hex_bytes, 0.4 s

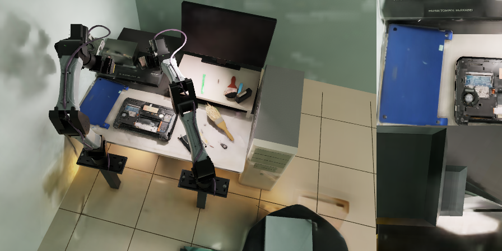R -158 1210 1098, -26 71 66, 94 2 35, 71. L -366 978 854, 11 88 46, 98 -1 -22, 94. Camera 1284, 0 86 51, 100 0 0

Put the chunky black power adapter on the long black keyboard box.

8008008007F780B7F4AD9800800800800800800000
